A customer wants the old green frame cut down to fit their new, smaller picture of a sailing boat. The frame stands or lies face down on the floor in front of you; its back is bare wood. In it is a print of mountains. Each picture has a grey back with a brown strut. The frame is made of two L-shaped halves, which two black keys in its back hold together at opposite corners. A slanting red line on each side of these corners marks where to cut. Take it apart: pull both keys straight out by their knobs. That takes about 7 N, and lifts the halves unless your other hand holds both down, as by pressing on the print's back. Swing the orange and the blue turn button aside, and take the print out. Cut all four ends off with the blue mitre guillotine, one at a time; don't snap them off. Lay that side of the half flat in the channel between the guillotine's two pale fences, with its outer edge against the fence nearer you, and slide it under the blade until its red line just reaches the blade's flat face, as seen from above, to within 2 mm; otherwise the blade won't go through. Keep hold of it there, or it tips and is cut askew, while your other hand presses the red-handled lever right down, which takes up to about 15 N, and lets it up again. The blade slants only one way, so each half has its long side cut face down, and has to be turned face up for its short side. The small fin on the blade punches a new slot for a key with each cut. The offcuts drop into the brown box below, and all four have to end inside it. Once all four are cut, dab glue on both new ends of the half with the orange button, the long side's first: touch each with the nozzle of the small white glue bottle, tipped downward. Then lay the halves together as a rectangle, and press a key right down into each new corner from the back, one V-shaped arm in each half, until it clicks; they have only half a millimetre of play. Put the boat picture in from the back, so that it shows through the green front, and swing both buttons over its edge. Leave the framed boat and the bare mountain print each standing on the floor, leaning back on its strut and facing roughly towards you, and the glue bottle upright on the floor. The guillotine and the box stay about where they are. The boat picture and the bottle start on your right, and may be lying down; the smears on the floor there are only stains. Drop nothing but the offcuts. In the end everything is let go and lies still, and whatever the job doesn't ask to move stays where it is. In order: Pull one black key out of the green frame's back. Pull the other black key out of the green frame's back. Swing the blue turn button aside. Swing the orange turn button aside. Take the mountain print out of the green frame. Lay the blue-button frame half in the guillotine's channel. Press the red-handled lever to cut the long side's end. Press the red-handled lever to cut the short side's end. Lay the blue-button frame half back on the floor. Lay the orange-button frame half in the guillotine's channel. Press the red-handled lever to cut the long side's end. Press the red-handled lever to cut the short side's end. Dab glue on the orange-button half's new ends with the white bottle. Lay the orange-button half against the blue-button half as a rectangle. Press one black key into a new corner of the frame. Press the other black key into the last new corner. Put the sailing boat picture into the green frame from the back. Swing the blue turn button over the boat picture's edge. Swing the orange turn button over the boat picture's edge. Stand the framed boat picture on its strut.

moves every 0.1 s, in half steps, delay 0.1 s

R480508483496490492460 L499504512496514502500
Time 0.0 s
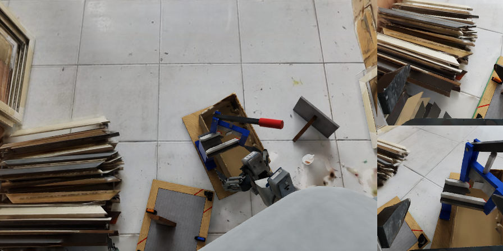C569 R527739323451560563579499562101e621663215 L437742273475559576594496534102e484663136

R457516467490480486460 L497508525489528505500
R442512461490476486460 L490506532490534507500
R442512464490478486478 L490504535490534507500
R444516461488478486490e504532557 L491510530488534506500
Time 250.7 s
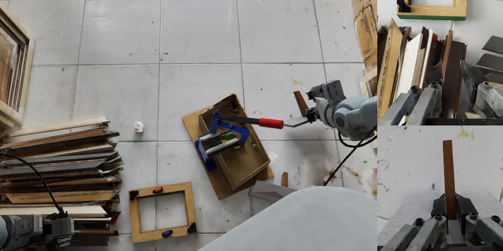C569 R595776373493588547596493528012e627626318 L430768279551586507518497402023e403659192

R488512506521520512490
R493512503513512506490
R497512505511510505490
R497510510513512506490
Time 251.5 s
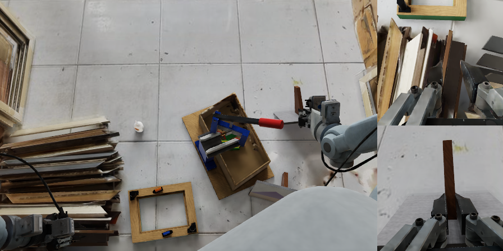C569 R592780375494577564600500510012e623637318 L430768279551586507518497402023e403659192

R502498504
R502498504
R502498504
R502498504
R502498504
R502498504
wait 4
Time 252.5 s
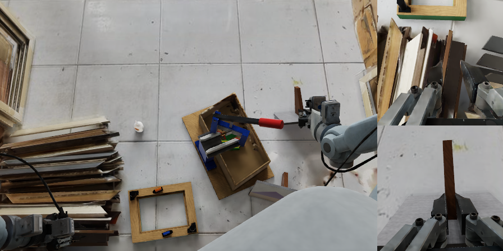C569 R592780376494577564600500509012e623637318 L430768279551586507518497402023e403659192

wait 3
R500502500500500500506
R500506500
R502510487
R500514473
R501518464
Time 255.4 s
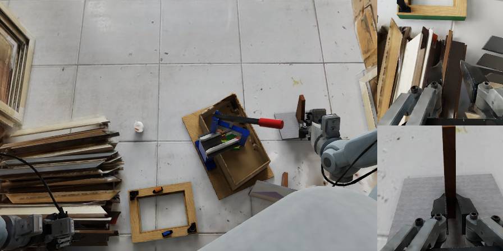C569 R593786368494576564600500509012e624643314 L430768279551586507518497402023e403659192

R499502494
hold
hold
hold
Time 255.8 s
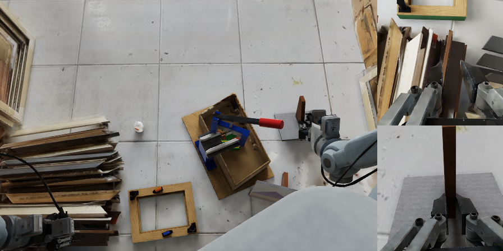C569 R593786368494576564600500509012e624643314 L430768279551586507518497402023e403659192

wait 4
R501504498
R501510496
R500514493
R500514493
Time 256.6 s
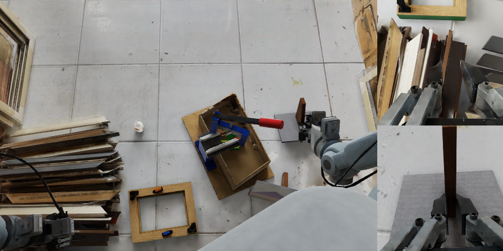C569 R593788366494576564600500510012e624644313 L430768279551586507518497402023e403659192

R502512494
R502512494e507516483
R502508497500500500519e509512484
R502502501502502501519
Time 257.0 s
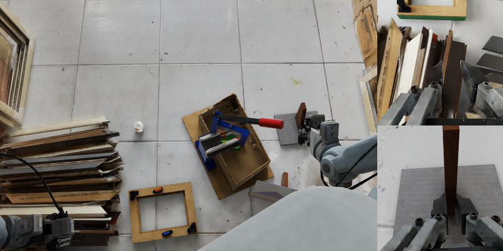C569 R594791364494577563599500510016e624646312 L430768279551586507518497402023e403659192

R500496510503502500514
R497494510
R497494510
R496494512
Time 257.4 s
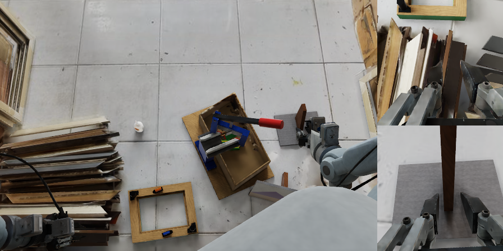C569 R594791364495577564600499509030e625646312 L430768279551586507518497402023e403659192

R498494513
R498488513490500500500
R498482513477500498500
R498472523474502499500
R492472521474502499500
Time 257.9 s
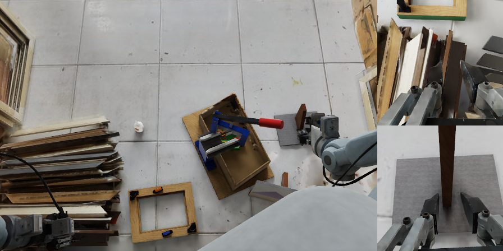C569 R595790363496586551599499510030e626641313 L430768279551586507518497402023e403659192

R492474521474500499500
R494474523474500499500
R495474524474502499500
R497474525474502499500
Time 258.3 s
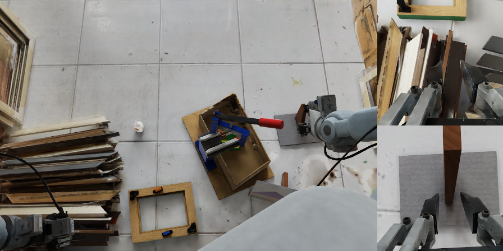C569 R594786362498596530599499511030e627635315 L430768279551586507518497402023e403659192

R499480526488502499500
R500486527
R504494512
R502494511
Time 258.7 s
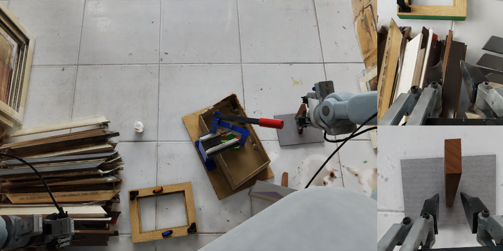C569 R593784364498597524599499511030e627633316 L430768279551586507518497402023e403659192

R502494511
R502494511
R502494511
R500494510
R499496509
R499498504
R499498504
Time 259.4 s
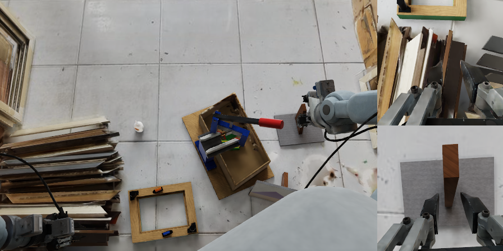C569 R594784365498597524599499510030e627633316 L430768279551586507518497402023e403659192

R499498504
hold
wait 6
R499508502
R499514504
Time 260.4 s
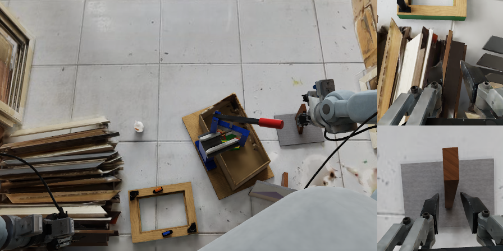C569 R594784366499597525600499510030e627633316 L430768279551586507518497402023e403659192

R496518502
R498518499
R498518499
R498518499
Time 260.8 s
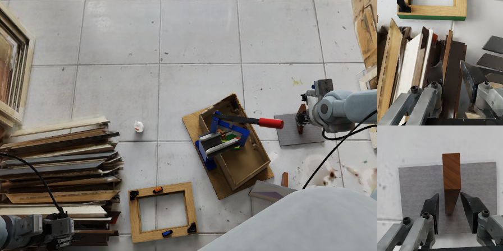C569 R593786367498597525600499510030e626635316 L430768279551586507518497402023e403659192

R498514499
R501508496500498500471
R500504493500498500471
R500504493498500499481
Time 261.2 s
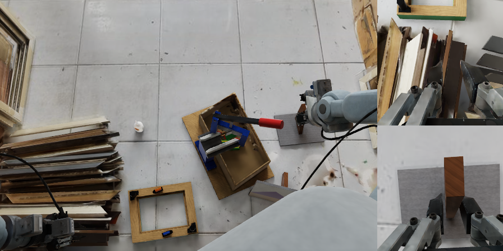C569 R593788368498597526599499510012e625637317 L430768279551586507518497402023e403659192

R503504492498500499489
R503504492498500499489
R502504494498498499489
R502504494
R502506494
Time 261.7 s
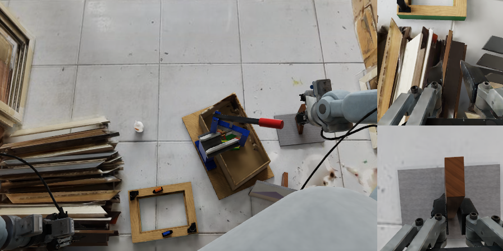C569 R593788368498597525599499510012e625636317 L430768279551586507518497402023e403659192

R501506491
R500504493
R500504493
R500506493
R501506491
R500504493
R500504493
R500506493
R501506491
R500504493
R500504493
R500476493
R501446491
R495420469499500504490
R484412442497498508490
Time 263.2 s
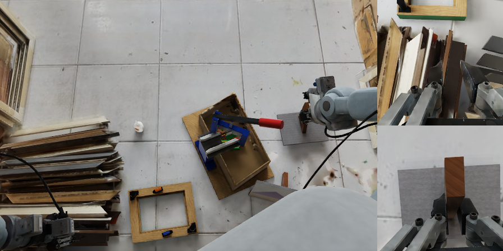C569 R594778366499597525600499510012e630629314 L430768279551586507518497402023e403659192

R477414418493498510490
R472418412493498510490
R469420409490496510490
R464422409490496510490
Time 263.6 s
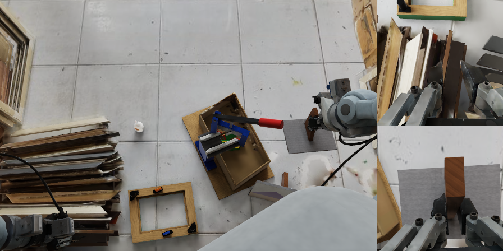C569 R592762350493598520599505511012e639614304 L430768279551586507518497402023e403659192

R461420413490498510490
R458422411487496511490
R453426420487496511490
R453432428489496509490
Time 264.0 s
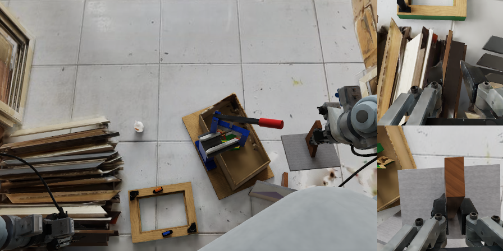C569 R587748335488598513599511511012e644604296 L430768279551586507518497402023e403659192

R452442437490496507490
R454450443490498507490e502466484
R451456451490498507490e499472492
R454462450489496505490
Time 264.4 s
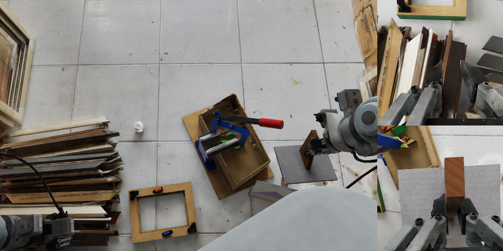C569 R577735322482598504598517511012e646596290 L430768279551586507518497402023e403659192

R449466454489496505490
R447470457491496506490
R439474464492496504490
R435478464492496504490
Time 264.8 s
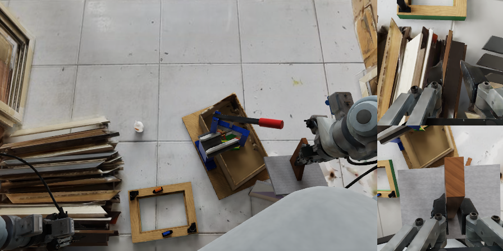C569 R568729314480598497597520511012e645597290 L430768279551586507518497402023e403659192

R426484470494496505490
R428490474493496503490
R426498477493496503490
R427502482
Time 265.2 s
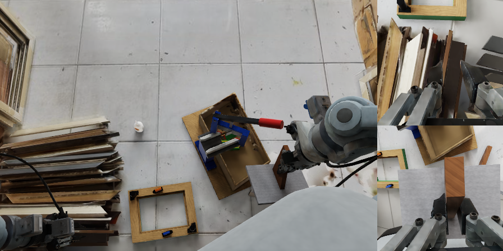C569 R554728309479597492597522512012e643604297 L430768279551586507518497402023e403659192

R428508484
R426512484497498500490
R427516485
R430520492
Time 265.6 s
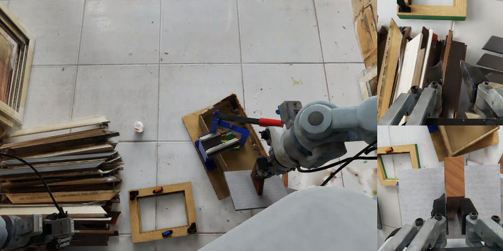C569 R540730306479597490597522512012e637617306 L430768279551586507518497402023e403659192

R434524490501498498490
R434526490e453584535
R433528491503498500490e450586529
R435532491504500498490
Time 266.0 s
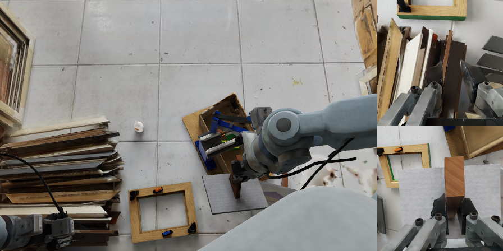C569 R527735305480598492597521514012e628632315 L430768279551586507518497402023e403659192

R438534488502500497490
R439536489502500497490
R443540491505500496490
R441540490505500496490
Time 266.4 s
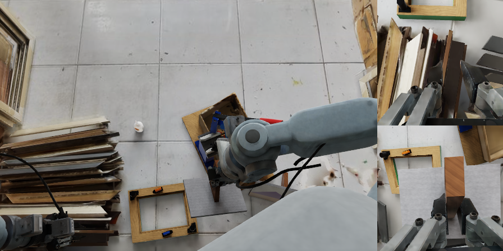C569 R515742303483598495597518514012e615646320 L430768279551586507518497402023e403659192

R442542488505500496490
R444542490508500496490
R446544489508500496490
R448546487506500495490
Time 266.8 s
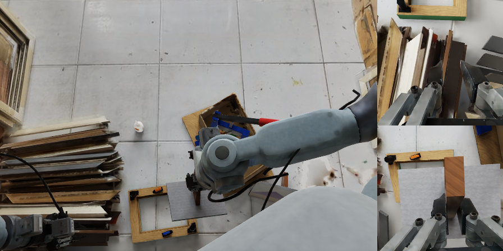C569 R502750302485599500598515514012e601658322 L430768279551586507518497402023e403659192

R449548489506502495490
R449550486508502496490
R452552485508500496490
R456552483509500494490
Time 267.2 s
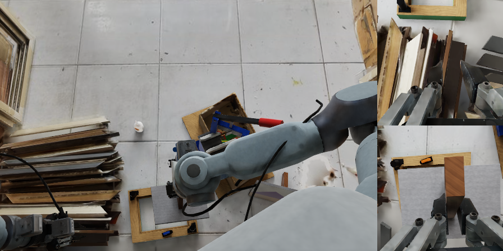C569 R491759300488599506598511514012e588666321 L430768279551586507518497402023e403659192

R475534490505500496490
R479532488502500497490
R477534491505502496490
R472534485505500496490
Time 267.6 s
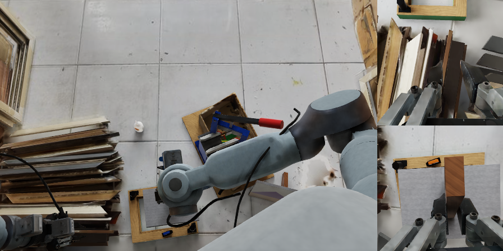C569 R485765299490599511599509514012e578671319 L430768279551586507518497402023e403659192

R488522489e467504501
R492520494504500498490e475498504
R490520497
R487520491
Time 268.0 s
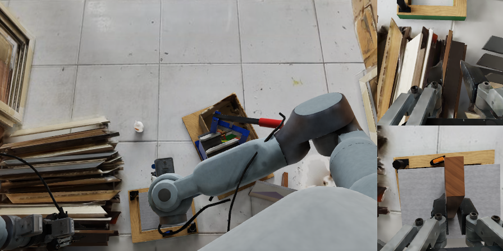C569 R482770298491599513599507514012e572673319 L430768279551586507518497402023e403659192

R492518494
R493516493501500498490
R493516493e479500502
R493516490503500500490e479498502
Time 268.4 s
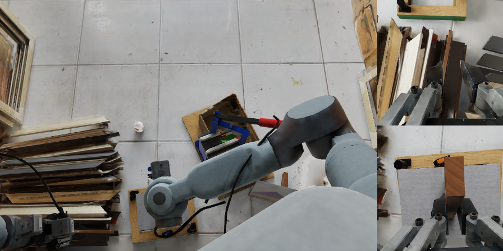C569 R481773298492599514599506513012e569674318 L430768279551586507518497402023e403659192

R493512495
R495506497
R497502498
R498502496
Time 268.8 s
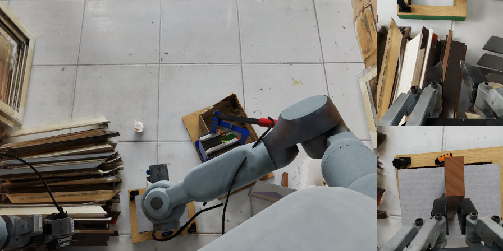C569 R480774298492599515599506513012e567674318 L430768279551586507518497402023e403659192

R498500496
R498500496
R498500496
R498500496
R498500496
R498500496
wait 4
R500510500
R498522499497500498490
R503530500
R502528501497502498490
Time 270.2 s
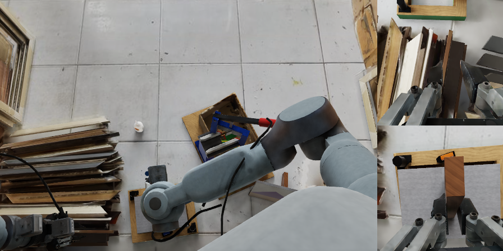C569 R479777297492599514599506514012e566675317 L430768279551586507518497402023e403659192

R504526501
R503526500
R503516500
R508508506
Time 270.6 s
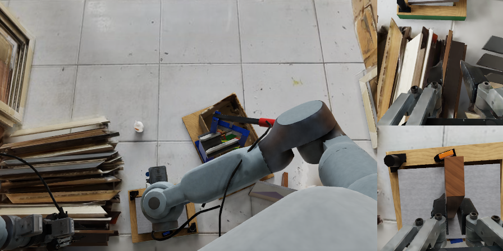C569 R479782297493599513599505513012e566676316 L430768279551586507518497402023e403659192

R509504511
R512504511
R505506506505500496490
R505510503510500493490
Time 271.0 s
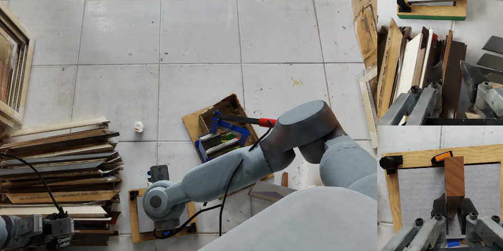C569 R480782299494599514599505513012e565676316 L430768279551586507518497402023e403659192

R504514498513500492490
R502516497513500492490
R502512497506500495490
R504506498
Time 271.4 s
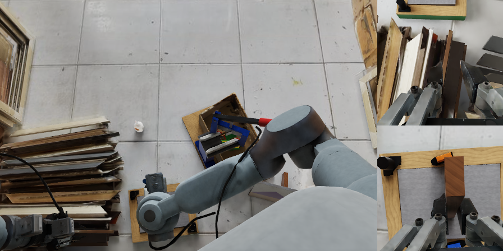C569 R480784298498597522599499514012e561677314 L430768279551586507518497402023e403659192

R507504500
R507504500
R507504500
R507504500
R507504500
R507504500
R507504500
R507504500
R507504500
R507504500
R507504500
R507504500501500498521
R507504500501500498521
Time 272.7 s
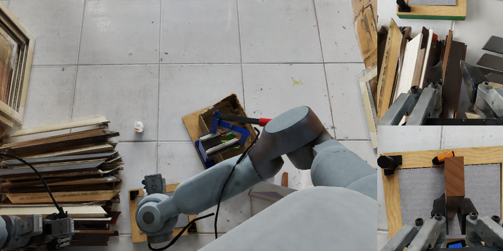C569 R480784298498597522599499514014e560678314 L430768279551586507518497402023e403659192

R504504501501500498518
R502500501500502500506
hold
hold
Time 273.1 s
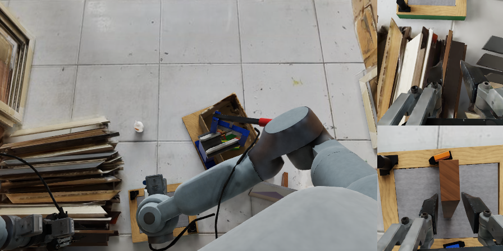C569 R481785298498597523599499513032e560678314 L430768279551586507518497402023e403659192

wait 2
R499476494
R500452490
R494436488
R493434490
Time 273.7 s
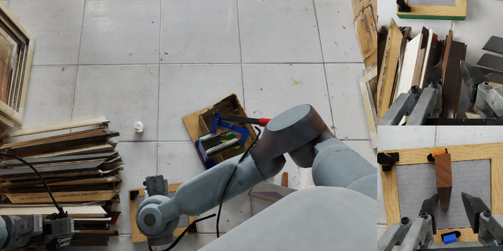C569 R482778296499598522599498513032e562676316 L430768279551586507518497402023e403659192

R499448494499482504490
R504460501500468507490
R518474505500464507493
R517482500498462506500e534456539
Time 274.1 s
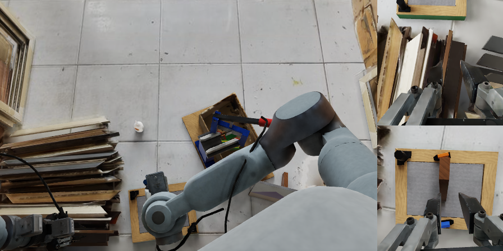C569 R483769295492598520595502530023e567671321 L430768279551586507518497402023e403659193

R520490502500462507500e535456537 L526494501488504496500
R519492504500462507500 L549488503479508492500
R524496505500464507500 L566496515481508492500
R518496505499464509500 L560512508482506495500
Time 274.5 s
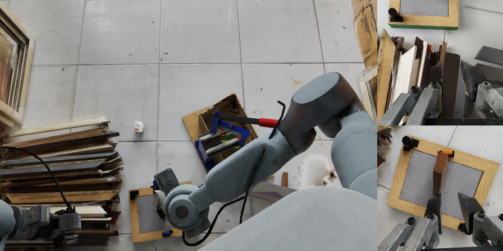C569 R487768296481597516584507554023e574663327 L439767279554584495514486402023e404662199

R520500507500464507500 L560522501486504495500
R517500510501464508500 L559524503492502497500e507510535
R515502510503464510500e543472508 L558524497e503504520
R516504512503464510500e541474507 L563522498
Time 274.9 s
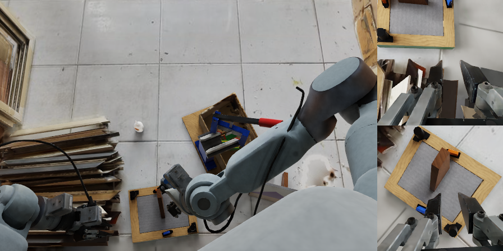C569 R490768298471595510566512574023e582656331 L451772279556582489512478403023e407666205

R515506510503466510500 L568516497503498502500
R512506514503466510500 L572518495506496502500
R506508519506466509500 L573516490510496503500
R505510523506466509500 L572514492514494505500
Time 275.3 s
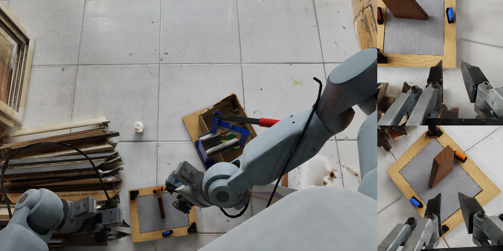C569 R492769299461592504544515589023e588650332 L463776280554584495516484403023e409668203

R504510522506466509500 L574512489514494505500
R504512530509466509500 L574512489515492503500
R498512528510466510500e504488505 L570520491513492502500
R495514531510468510500e502492504 L566528490510494503500
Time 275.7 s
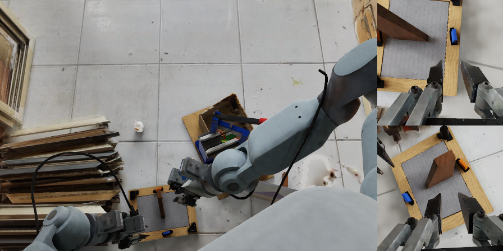C569 R491771303454589497518513598023e589646334 L476780280550586507523495403023e412671197

R499510522505482503500 L542518496
R495510524507482505500 L521506495
R487510522509470509500
R484518530511466508500
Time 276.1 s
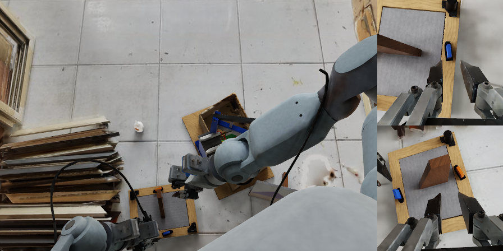C569 R490772306450587493503510600023e588645335 L481782279550586510524497403023e414673195

R482518532510472507500
R488512524507480505500
R492512519506486502500
R489514512506488502500
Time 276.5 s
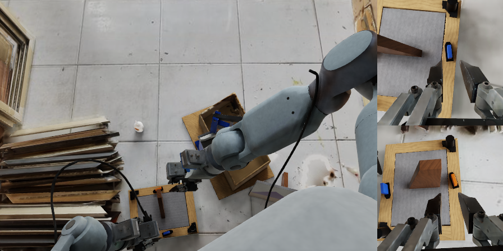C569 R487775311448585488484503599023e583644336 L481782279550586510524497403023e414673195

R488512506503488502500e488510499
R491512509503490502500e491510499
R491512509503492502500
R489512505503490502500
